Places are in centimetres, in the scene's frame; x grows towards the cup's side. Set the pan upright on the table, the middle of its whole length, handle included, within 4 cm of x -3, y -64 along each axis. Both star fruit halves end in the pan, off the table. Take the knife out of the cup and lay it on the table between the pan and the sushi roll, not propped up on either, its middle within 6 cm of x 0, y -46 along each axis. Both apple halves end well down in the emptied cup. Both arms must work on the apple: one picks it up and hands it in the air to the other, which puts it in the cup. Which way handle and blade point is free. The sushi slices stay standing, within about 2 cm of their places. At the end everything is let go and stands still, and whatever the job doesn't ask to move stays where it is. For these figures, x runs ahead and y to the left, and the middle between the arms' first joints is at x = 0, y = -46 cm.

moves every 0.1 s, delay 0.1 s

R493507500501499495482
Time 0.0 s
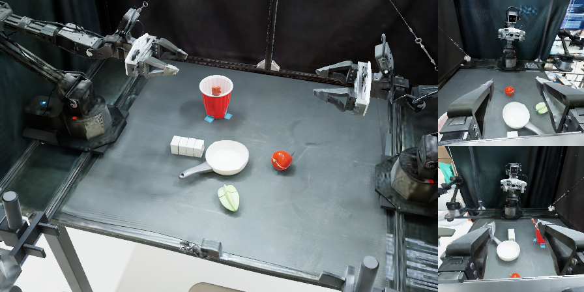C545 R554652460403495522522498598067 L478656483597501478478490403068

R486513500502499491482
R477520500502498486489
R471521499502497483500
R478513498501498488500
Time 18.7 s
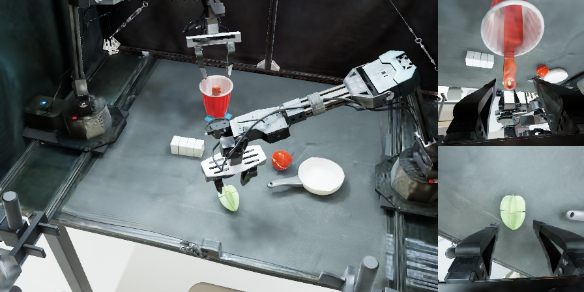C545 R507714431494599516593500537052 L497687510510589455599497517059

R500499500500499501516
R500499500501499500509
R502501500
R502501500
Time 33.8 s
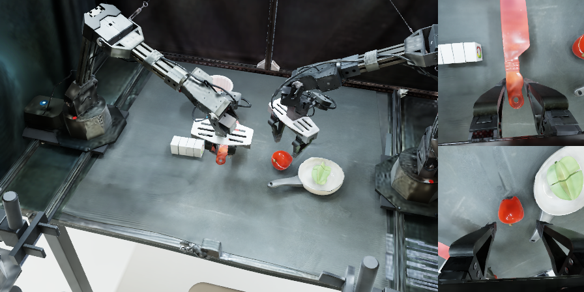C545 R544712463499600501557501418062 L502716459505593535598503479027

L503516494503502498490
L503513497
L503512499502500499490
L503513500
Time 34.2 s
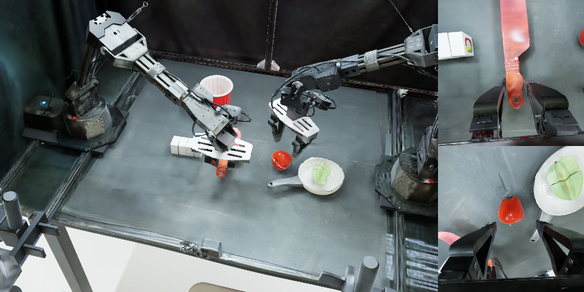C545 R544712463499600501557501418062 L502722456506593537597503477027

L503511499502501499490
L503508498
L503506499
L502506500
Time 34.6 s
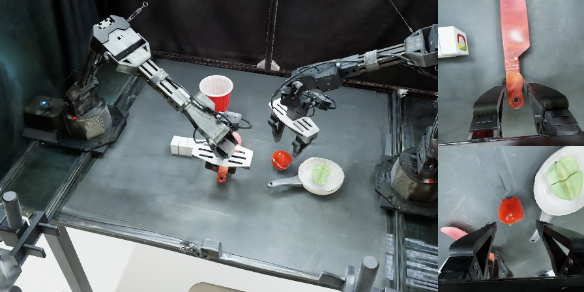C545 R544712463499600501557501418062 L503726456506592538597503476027

L503505499502500498490
L502505499
L502502500
L503499501
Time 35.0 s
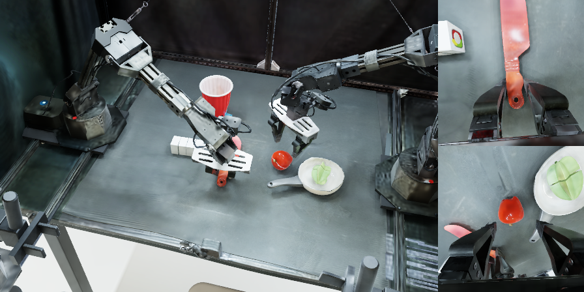C545 R544712463499600501557501418062 L503728455507592539597503476027

L503499502
L503498501
L503498502
L503497502
L502498501
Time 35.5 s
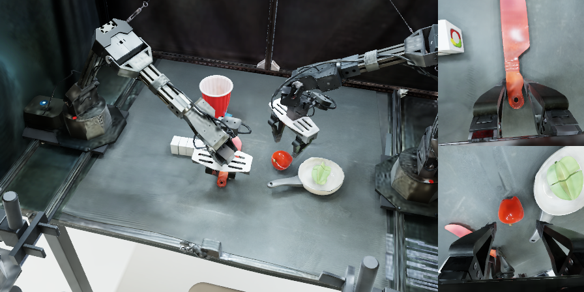C545 R544712463499600501557501418062 L503729455507592540597502476027

L501498501
L501498500
L501498500
hold
hold
hold
hold
L501498500
L501498500
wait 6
L500499500500501500540
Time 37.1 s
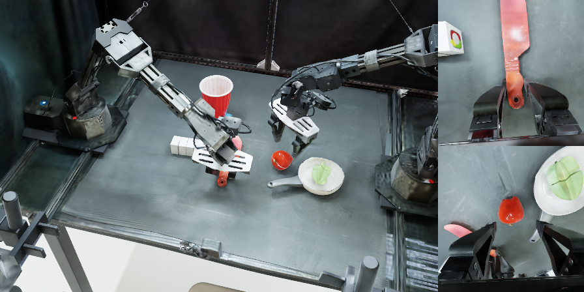C545 R544712463499600501557501418062 L503729455508591540597502476027

L500499500500501500540
L501499500499500500535
L501500499499500500515
hold
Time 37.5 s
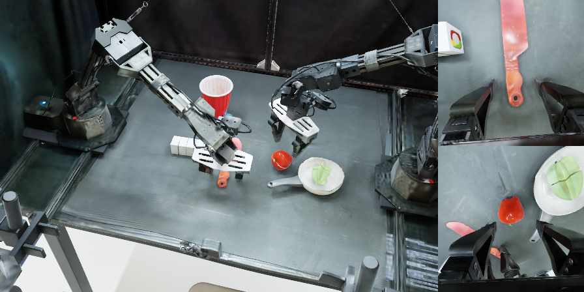C545 R544712463499600501557501418062 L503728455508591540597502476066

hold
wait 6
L499488498
L499475495
L499462497497501497500
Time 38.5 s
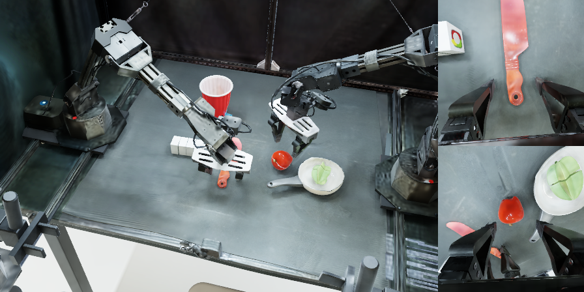C545 R544712463499600501557501418062 L503726455507592540597503476066

L497457497494502496500
L497459498492503496500
L494463505489504494500
L494465513486504492500
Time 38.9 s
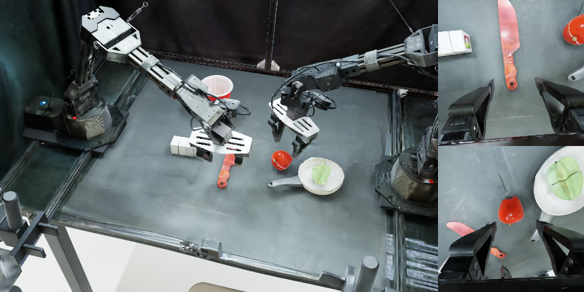C545 R544712463499600501557501418062 L502711453514594530596494473066

L496464517484503489500
L496466518484503488500
L495467516485503487500
L495468515486503486500
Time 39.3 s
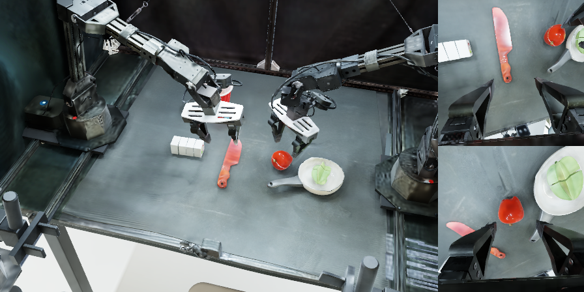C545 R544712463499600501557501418062 L502696459530595510592473472066

L495469514487503485500
L496470515487503485500
L496470515488502484500
L497470515489502484500
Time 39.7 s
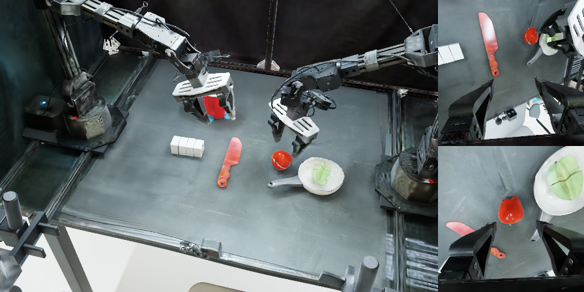C545 R544712463499600501557501418062 L501682464550587493583451475066

R498503500500496500500 L497471514490501483500
R497507500500494500500 L498473513491501484500
R497507500500495500500 L499486509495500490500
R497512501500493500500 L500490507496500491500
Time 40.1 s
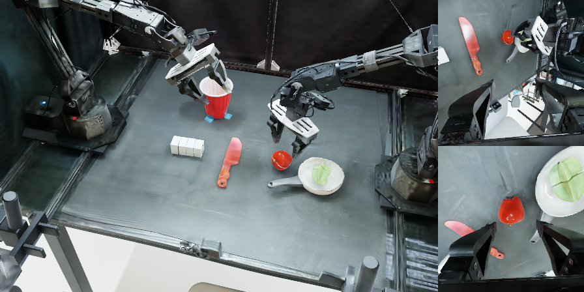C545 R544713463499600501560501420062 L499669469567573484570432481066

R496517501500492500500 L500492506497500491500
R496518500500491500500 L500491507497500491500
R498515500500493499500 L501495506498500494500
R501515500500496499500 L502499504498500496500
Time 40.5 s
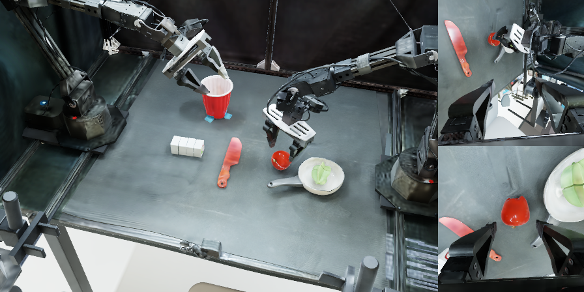C545 R542717464498600501567502426062 L499663471575563481561423484066

R503514499 L502502503499500497500
R503513499 L502504503499500498500
R504513499 L503504503500500498500
R504512499 L503505503500500499500
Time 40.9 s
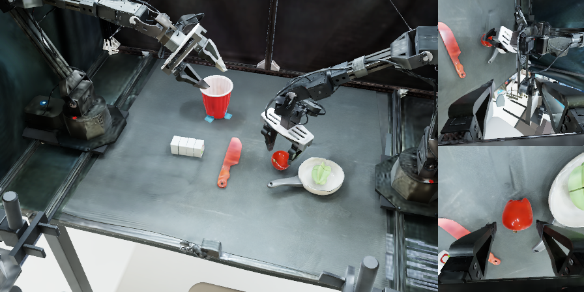C545 R541721464498600501567502426062 L498660472579558480557419485066

R504512499 L503505502500500499500
R504511499 L503506501500500499500
R504509499 L504508501
R505507499 L504510500
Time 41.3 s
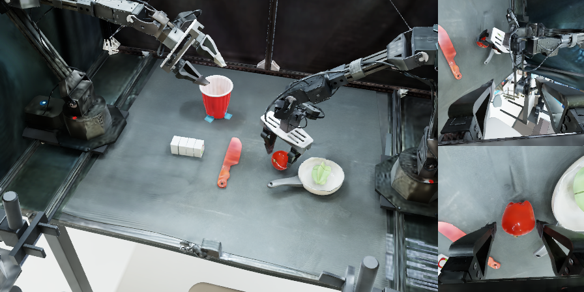C545 R541723464498600501567502426062 L498658473581555479553416486066

R504504499 L504511500
R505504499 L504512499
R505504499 L504512499
R504503499 L504512499
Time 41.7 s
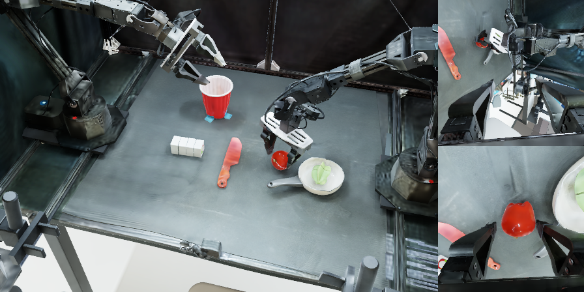C545 R541724464498600501567502426062 L498658473581555479553416486066

R503503499 L503510500
R502502499 L502507500
R502501499 L501505500
hold
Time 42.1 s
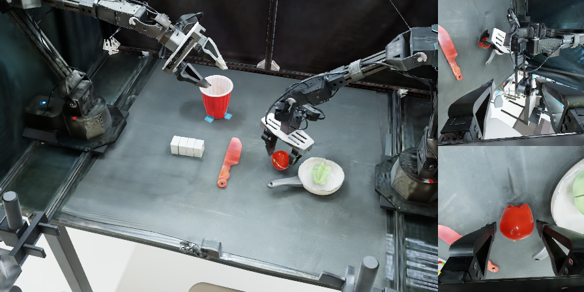C545 R542725464499600501568501427062 L499660473580557480555418486066

hold
hold
hold
R499500500500499500460
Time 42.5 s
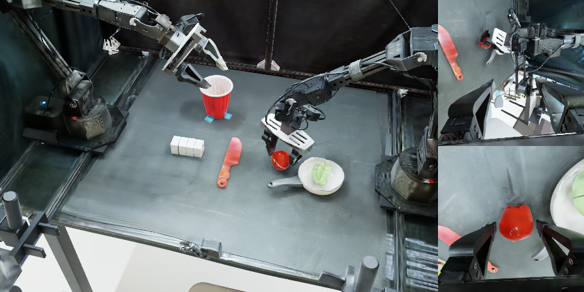C545 R542725464499600501568501427062 L499660473580557480555418486066

R499500500500499500460
R500499500500500500460
R499500500500500500460
R499500500500500500460
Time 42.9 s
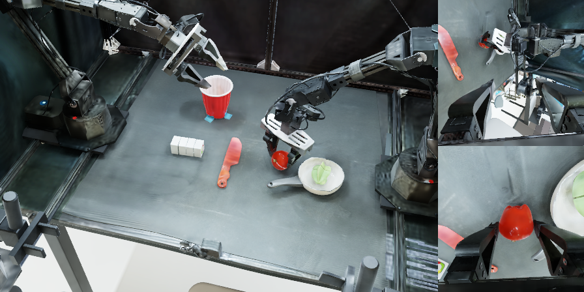C545 R542725463499600501568501427052 L499660473580557480555418486066

R496486501
R492473502500498501490
R487461504501491505490
R482455505502485508490
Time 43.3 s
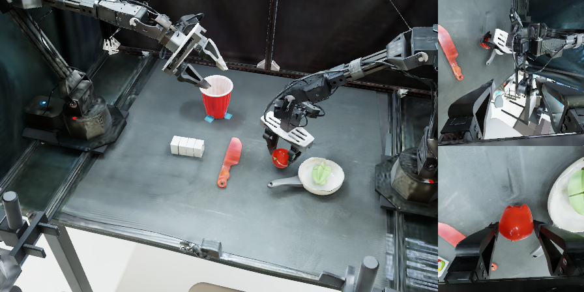C545 R541719464500600501572501430052 L499660473580557480555418486066

R482459506503482510490
R483466505504481510490
R485473506505481511490
R486476506505481511490
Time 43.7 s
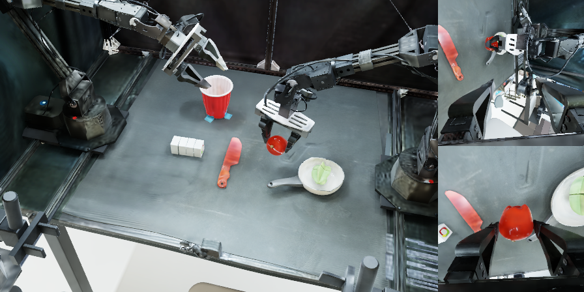C545 R537709464490599503586510450052 L499660473580557480555418486066

R486477507506481511490
R487479506506481510490
R487480506507481509490
R488480506507481509490
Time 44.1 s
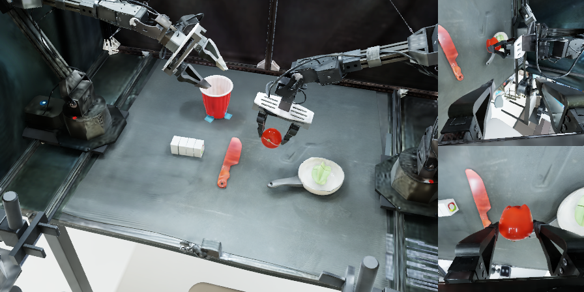C545 R533704465480598505594521474052 L499660473580557480555418486066

R487479506508481510490
R487479506508482510490
R488480506509482509490
R489481506509482509490
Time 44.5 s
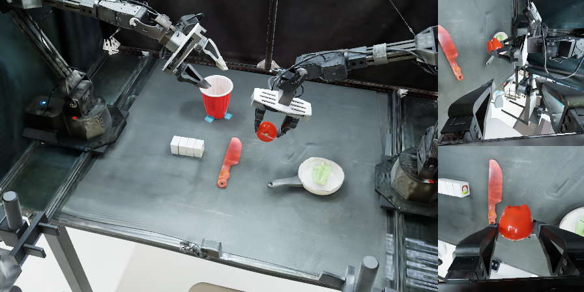C545 R529699466469595508595531500052 L499660473580557480555418486066

R489480506510482509490
R490481505510482509490
R490481505510483508490
R490482505511483508490
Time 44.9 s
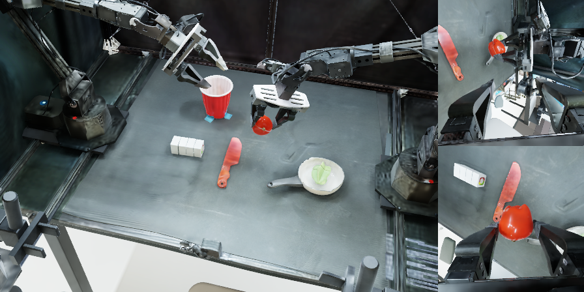C545 R526694467459591510589537526052 L499660473580557480555418486066

R489481506511483508490
R490481506512483508490
R490481505513483508490
R490481505513484508490
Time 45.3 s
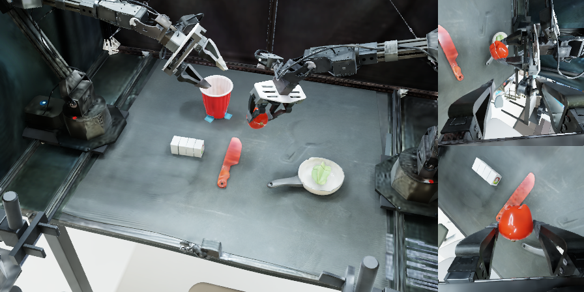C545 R523689468450586512578538551052 L499660473580557480555418486066

R490481506513484508490
R490481506513484508490
R489480505514484508490
R490480505514485508490
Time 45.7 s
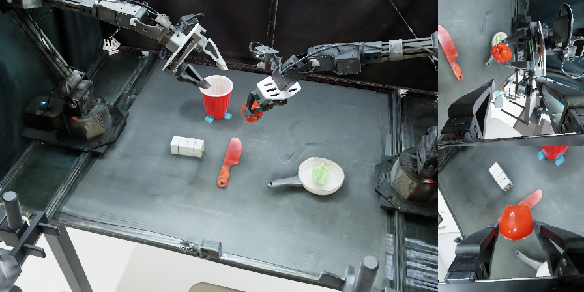C545 R519684469441580514562532572052 L499660473580557480555418486066

R490480505515486507490
R490481505515486507490
R490480505516486508490
R490480504516486507490
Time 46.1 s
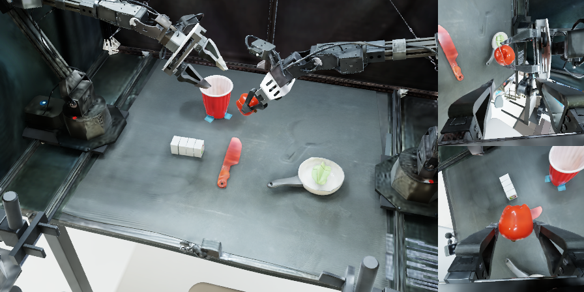C545 R516679471434573517545521587052 L499660473580557480555418486066

R490480504516487507490
R490480504516487507490
R491481503515488507490
R492483503513490506490
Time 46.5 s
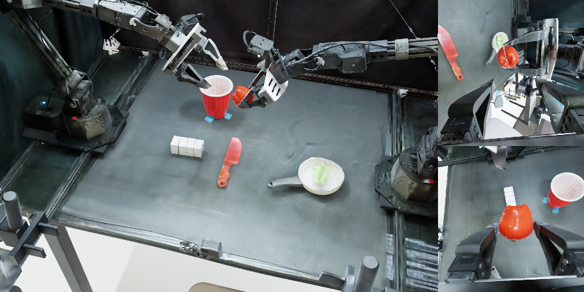C545 R513674472427565518528504596052 L499660473580557480555418486066

R495487502507495505490
R497491502503499504490
R499493501
R499494501
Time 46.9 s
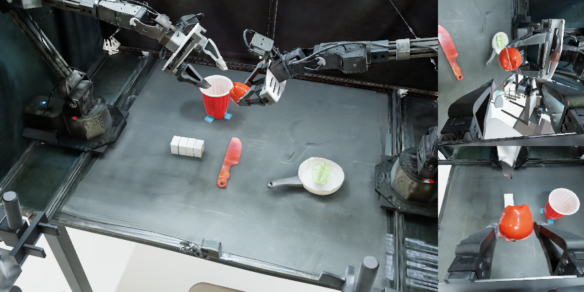C545 R512673472424562519523498597052 L499660473580557480555418486066

R499494500
R499494501
R499495501
R499496500
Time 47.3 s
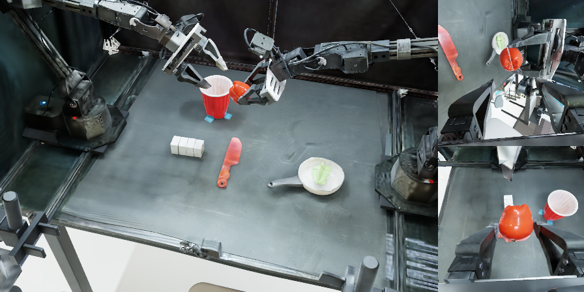C545 R512672472423561519523498597052 L499660473580557480555418486066

hold
hold
hold
L508505503498501497500
L514509507497502495500
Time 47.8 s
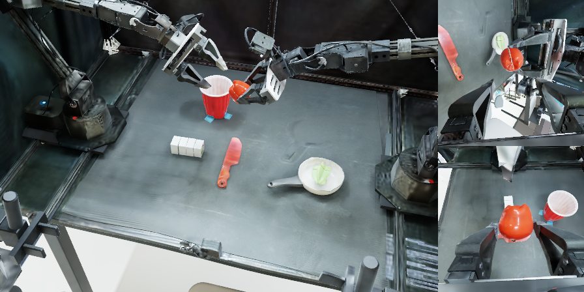C545 R512671472423561519524499597052 L499660473580555479553417485066

L516513509497501496500
L515514505497500498500
L513512500
L511511498
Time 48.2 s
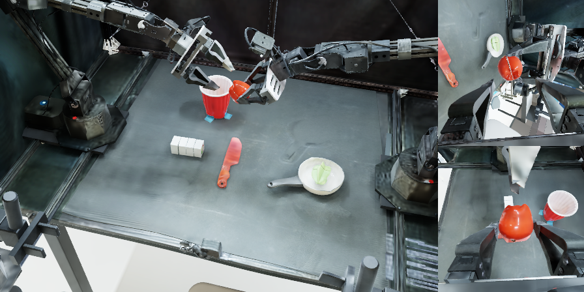C545 R512671472423561519524499597052 L505664475583551476549414487066

L509509499
L509507499
L509506500
L509504500500500499500
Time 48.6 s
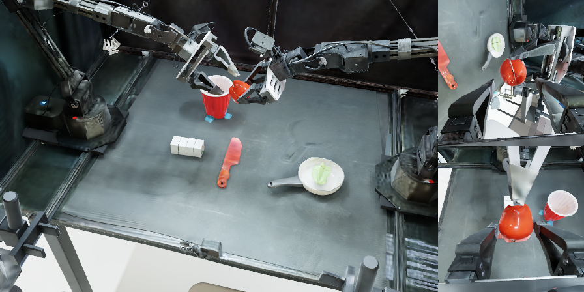C545 R512671472423561519524499597052 L507667474582552476550414487066

L509503499
L507501500
L504499500
L503498500
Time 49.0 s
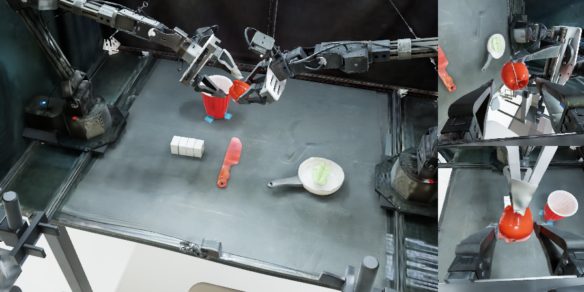C545 R512671472423561519524499597052 L509668474582551476550414488066

L503497501
L502498501
L502498501
L502497500
L502497500
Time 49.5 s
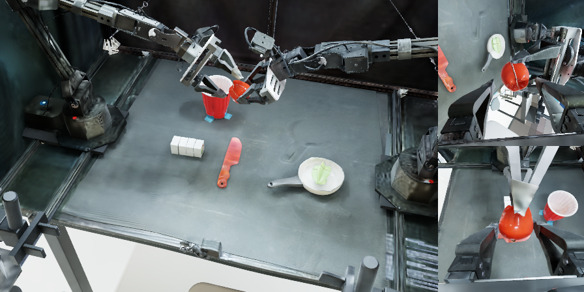C545 R512671472423561519524499597052 L509668474582551476550414488066

L501498500
hold
hold
L500500500500500500460
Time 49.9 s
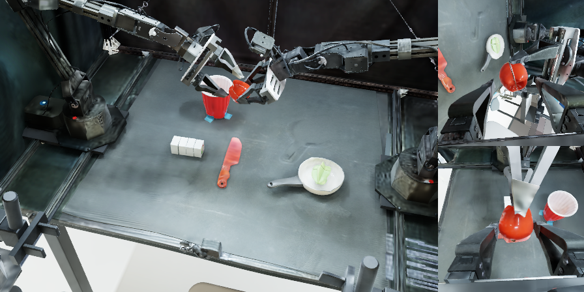C545 R512671472423561519524499597052 L509668474583551476549414488066

L500499500500500499460
L500500500500500500460
L500501500500500500461
L500500500500500500462
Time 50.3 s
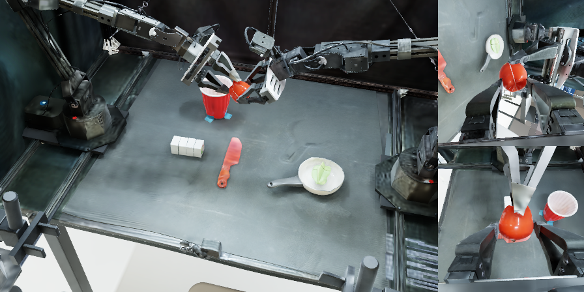C545 R512671472423561519524499597052 L510667474583550476549414487038

L500500500500500500463
hold
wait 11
R500500500500500500516
R500500500500500500516
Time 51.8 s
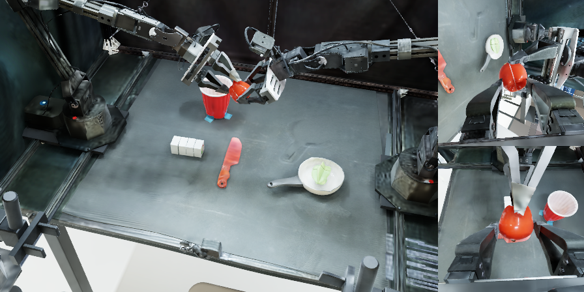C545 R512671472423561519524499597053 L510667474583550476549414487038

R500500500500500500514
hold
hold
hold
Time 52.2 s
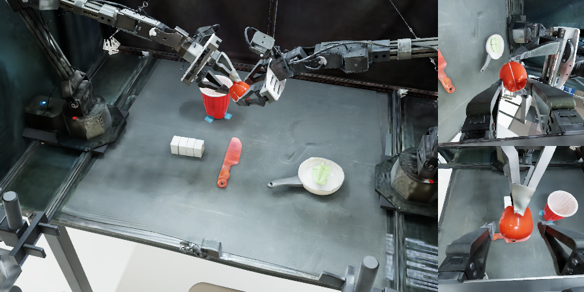C545 R512671472423561519524499597067 L510667474583551476549414487038

hold
R511491497 L489495506501499502490
R522482494 L478490512501499503490
R532476492 L479493519502499507490
R536477491 L485502522503498511490
R537480491 L490507524504497513490
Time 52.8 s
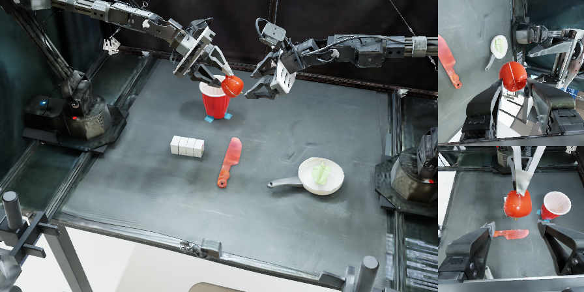C545 R520662470422559520524499597067 L504667479579558478556418486038

R527488493 L494503516503498509490
R527491494 L496505519503498511490
R529488492 L497509523504497515490
R525491493 L498509521503497513490
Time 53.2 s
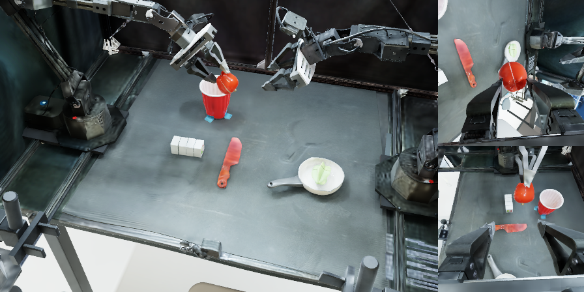C545 R529655468422559520524499597067 L501669486570570483568428484038

R515498496 L498510524503497515490
R506507498499499497500 L497512527504497518490
R503509499 L495513532504495521490
R502509500 L495513533504495521490
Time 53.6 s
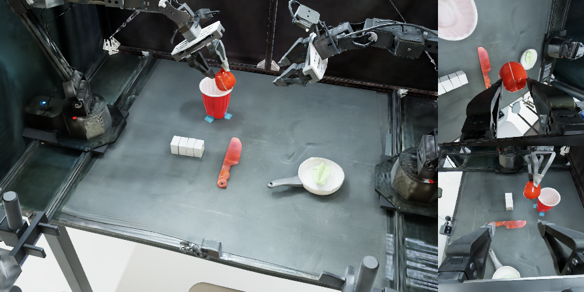C545 R532652466422559519523500597067 L500673496554583489581444484038

R502508501 L495513532504495522490
R502508501 L494514533504495522490
R502507502 L494513533503494522490
R501506501 L494513533502493522490
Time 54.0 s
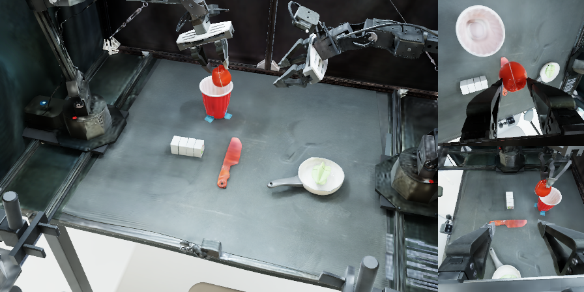C545 R533653467422560519523500597067 L499678507531595495594469486038

R501504501 L494515533502493522490
R500502500 L494516533502493521490
L495525525502494517490
L496532518502495512490
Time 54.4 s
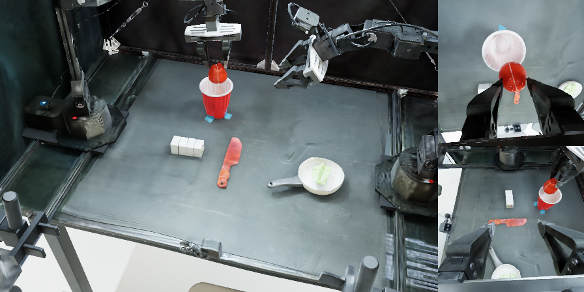C545 R533654467423561519523499597067 L497685518507600498599493492037

L497535512501496508490
L497538507501497505490
L495540503500498503490
L496536500
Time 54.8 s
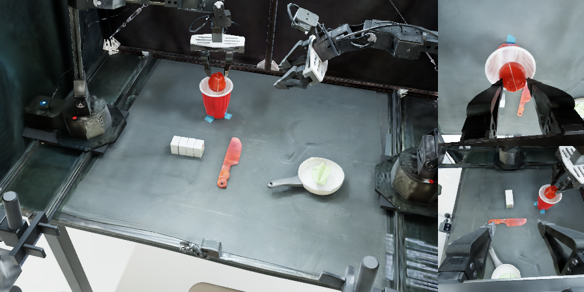C545 R533654467423561519523499597067 L497698521501600499600499494037

L496531499
L495520499
L495516500
L494515500
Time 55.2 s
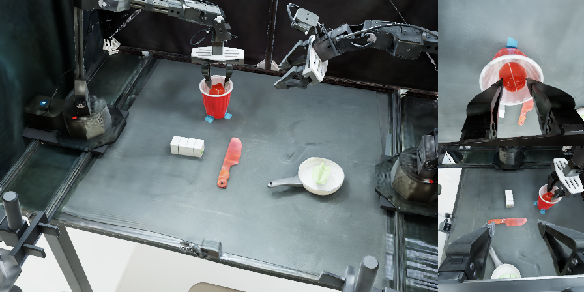C545 R533654467423561519523499597067 L498706521501600499600499495037

L495514500
L495513499
L495512499
L495510498
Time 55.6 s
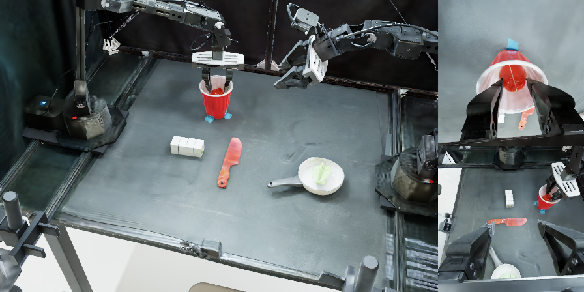C545 R533654467423561519523499597067 L498710521501600499600499495037

L494510499
L495510499
L495509499
L495505499
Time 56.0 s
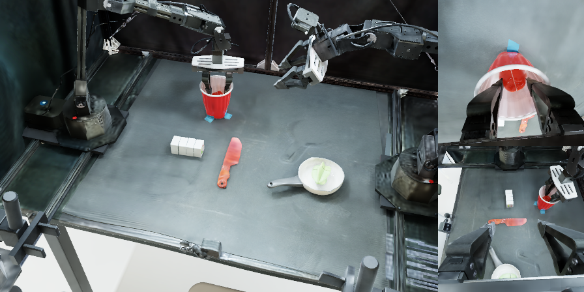C545 R533654467423561519523499597067 L498713521501600499600499495037

L495503499
L495503499
L495503499
L495502500
L496501499
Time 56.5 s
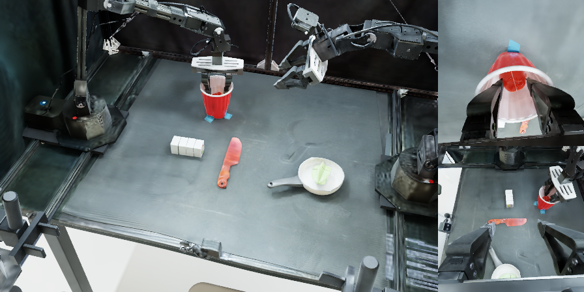C545 R533654467423561519523499597067 L497713521500600499600500495037

L497501500
hold
hold
hold
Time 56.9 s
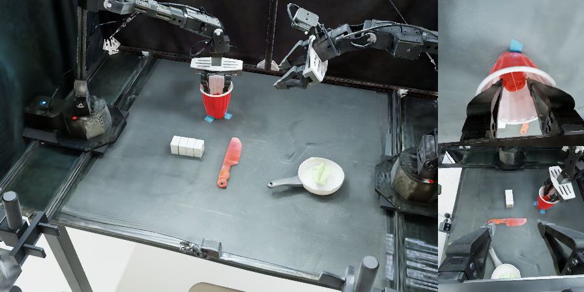C545 R533654467423561519523499597067 L496714521499600499600500496037

hold
L500499500500500500514
L500499499500500500505
hold
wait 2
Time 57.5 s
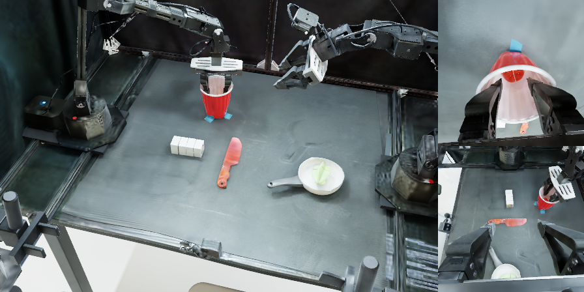C545 R533654467423561519523499597067 L496714521500600499600500496040

hold
L500489500
L500478500
L501461501
